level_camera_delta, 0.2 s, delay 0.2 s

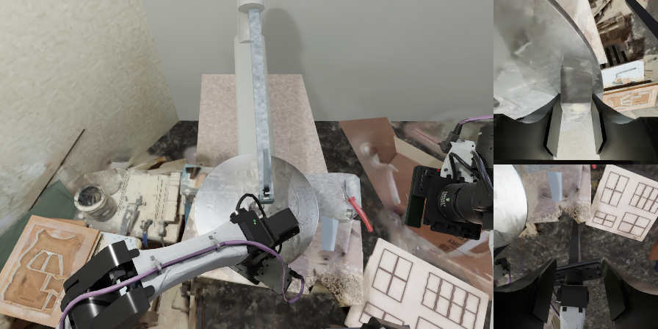R 325 569 172, 8 93 36, 98 0 -22, 58. L -21 802 161, -1 100 0, -54 -1 -84, 35. Camera 1184, 1 89 45, 100 -1 0

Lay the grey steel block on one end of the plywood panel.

R500500500500500500501 L447434506507468483465
